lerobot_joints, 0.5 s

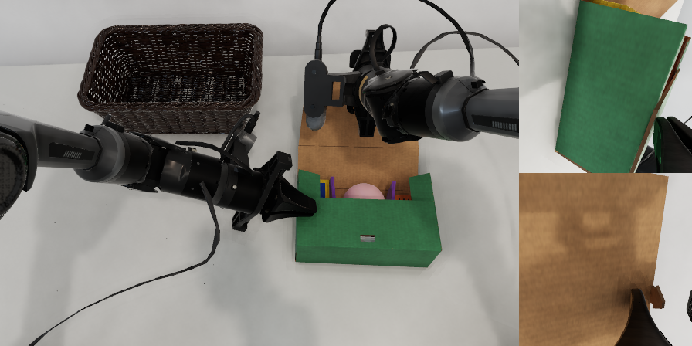R joints 32 115 -65 -91 25 23, 471 -127 110, 77 -5 -63, 63 -4 78, 37. L joints -25 119 -52 -94 53 43, 270 -30 78, -6 -88 -47, 22 -47 85, 0. Camera 6 11 625, 50 4 -86, -1 -100 -5
{"right_j1.pos": 32.0, "right_j2.pos": 114.7, "right_j3.pos": -65.3, "right_j4.pos": -90.8, "right_j5.pos": 24.6, "right_j6.pos": 23.5, "right_grip.pos": 37, "left_j1.pos": -24.5, "left_j2.pos": 118.8, "left_j3.pos": -52.2, "left_j4.pos": -93.9, "left_j5.pos": 52.8, "left_j6.pos": 43.2, "left_grip.pos": 0}

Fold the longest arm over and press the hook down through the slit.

{"right_j1.pos": 22.5, "right_j2.pos": 114.7, "right_j3.pos": -71.8, "right_j4.pos": -9.1, "right_j5.pos": 16.7, "right_j6.pos": -60.4, "right_grip.pos": 68, "left_j1.pos": -24.7, "left_j2.pos": 119.2, "left_j3.pos": -52.5, "left_j4.pos": -92.3, "left_j5.pos": 51.8, "left_j6.pos": 41.9, "left_grip.pos": 0}
